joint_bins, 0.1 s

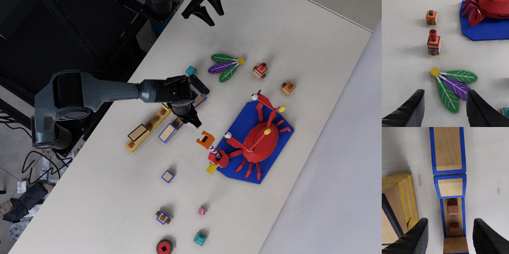R joints 47 122 -91 3 65 -32, 297 -8 78, -1 0 -100, 97 -25 -1, 41. L joints -5 38 -26 -7 31 7, 233 279 204, 77 -7 -64, -11 -99 -1, 43. Camera 453 -195 964, -12 18 -98, 84 55 0

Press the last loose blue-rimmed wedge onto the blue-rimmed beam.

125 122 135 128 127 133 107 128 128 128 128 128 128 112
